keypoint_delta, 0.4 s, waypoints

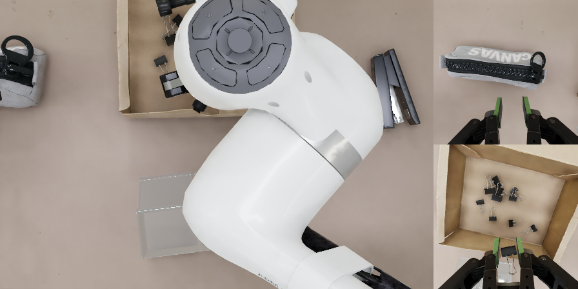R 8 690 111, -3 99 10, 96 1 29, 25. L -302 673 81, -3 98 17, 98 0 17, 36. Camera 805, 1 100 3, 100 -1 0

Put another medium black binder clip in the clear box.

R521516372522489564477489541 L602504531503503485493499491
